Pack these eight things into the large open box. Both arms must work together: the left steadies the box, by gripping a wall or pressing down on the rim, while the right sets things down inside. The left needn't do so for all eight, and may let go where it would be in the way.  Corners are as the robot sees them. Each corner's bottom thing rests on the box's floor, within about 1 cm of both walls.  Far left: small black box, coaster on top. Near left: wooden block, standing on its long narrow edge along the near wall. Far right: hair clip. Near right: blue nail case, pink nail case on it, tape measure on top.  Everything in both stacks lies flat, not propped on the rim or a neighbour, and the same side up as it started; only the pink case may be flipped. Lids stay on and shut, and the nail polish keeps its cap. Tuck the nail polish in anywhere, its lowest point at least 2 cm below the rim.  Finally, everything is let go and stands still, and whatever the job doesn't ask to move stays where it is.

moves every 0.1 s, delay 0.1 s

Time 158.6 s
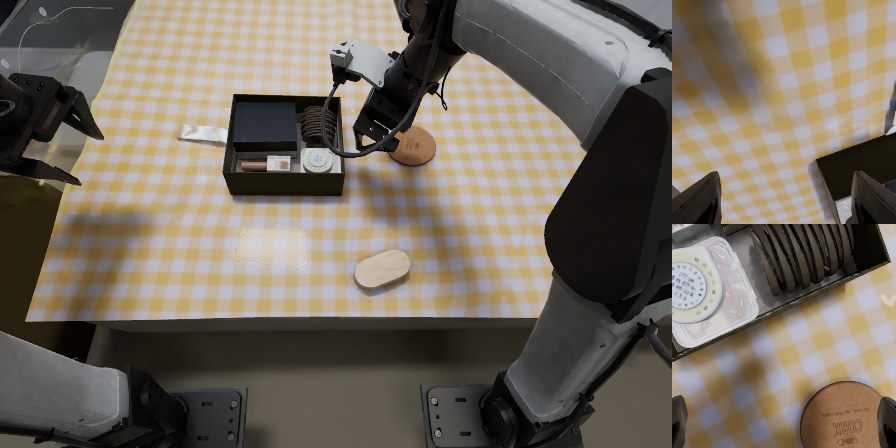C566 R516613338468593517541498591097 L417598311516598508525488596066

R526502508503510505500
R526504506503510505500
R531508506502511505500
R526504507503510505500
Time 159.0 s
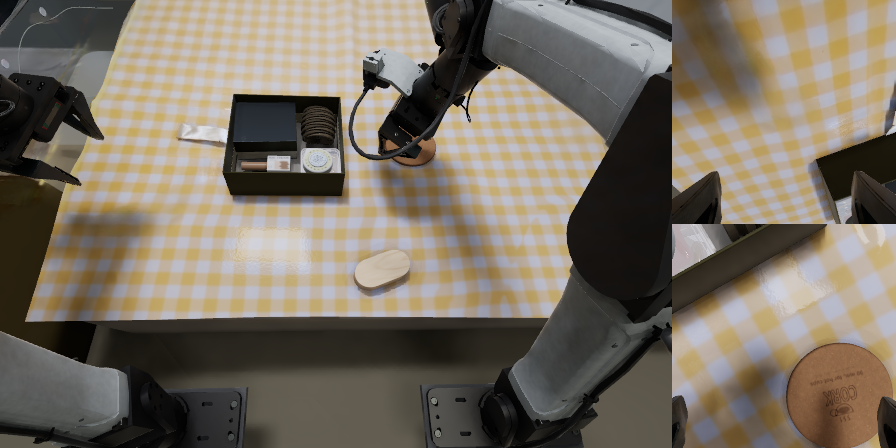C566 R526618339468593518550500587097 L417598311516598508525488596066

R522502508503509504500
R517502506503507504500
R517502505503507504500
R517504504502507504500
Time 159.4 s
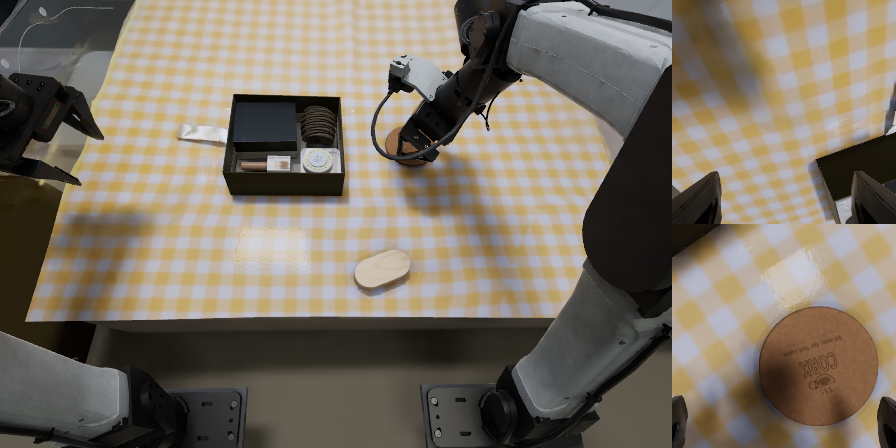C566 R533622340468592521556500583097 L417598311516598508525488596066

R513502504502506504500
R509500504502505504500
R507500503502504503500
R507501502501504503500
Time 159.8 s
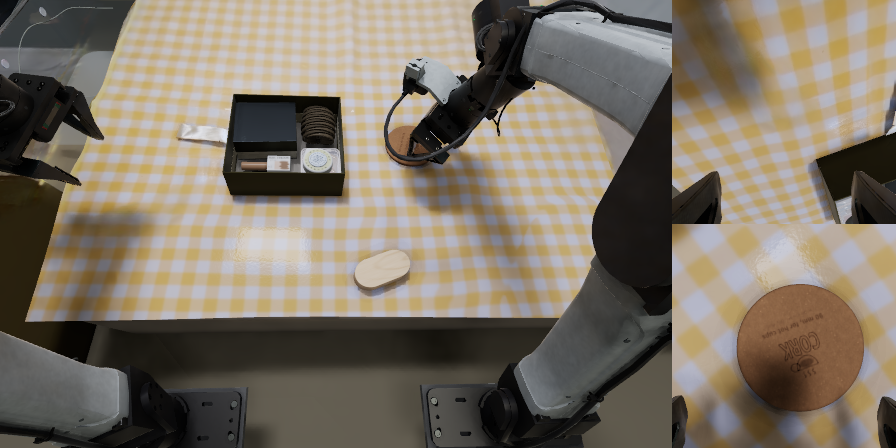C566 R537623341468592523559500581097 L417598311516598508525488596066

R507502502501504503500
R508503502500504503500
R507504501500504503500
R505504500500504503500
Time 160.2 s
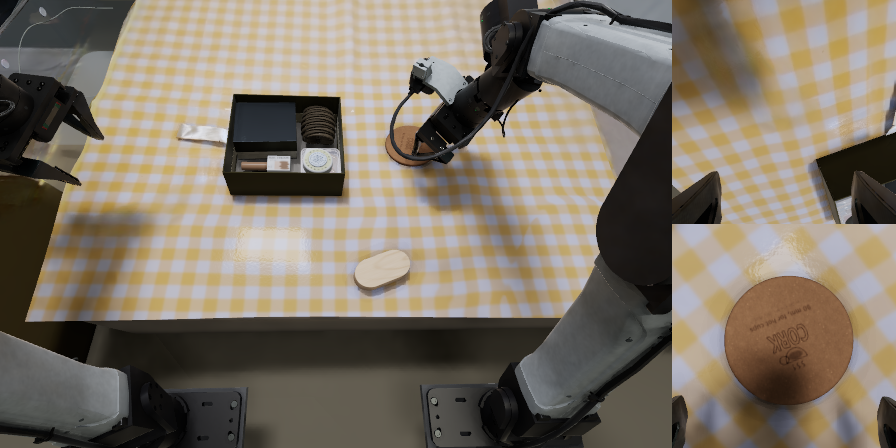C566 R540623342468592525561500579097 L417598311516598508525488596066

R502504500500503503500
R500503499500502503500
R500501500500502503500
R500501500500502502500
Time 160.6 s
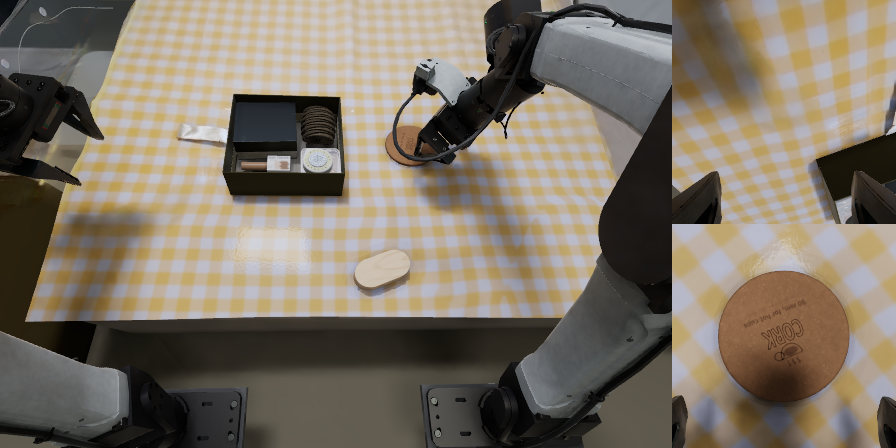C566 R540624342468592525561500579097 L417598311516598508525488596066

R500501500499502502500
hold
hold
hold
